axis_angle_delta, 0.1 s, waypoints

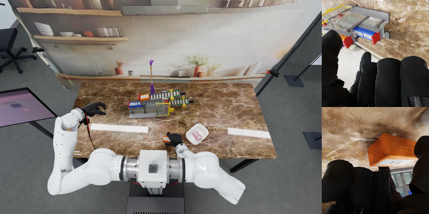R 313 -82 14, 15 75 -65, -98 20 1, 53, tips -9 -106 213, 5 -179 200, -24 -127 100, -12 -128 91, 9 -120 81. L 398 356 269, 2 -89 -46, 88 23 -41, 45, tips -34 116 205, -20 167 199, -28 125 101, -16 123 93, 2 118 87. Camera -164 -33 1264, 53 1 -85, 3 -100 0

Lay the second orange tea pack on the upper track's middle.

right position: 0.0 0.0 0.1; rotation: -0.12 -0.74 -0.66 0.6; gripper: 4.9; thumb: 0.2 -0.2 0.0; index: 0.1 0.1 0.0
left position: 0.0 -0.1 -0.1; rotation: 0.83 -0.27 0.48 0.1; gripper: 4.8; thumb: 0.1 0.0 0.0; index: 0.0 -0.1 0.0; ring: 0.0 0.0 0.0; little: 0.0 0.0 0.0
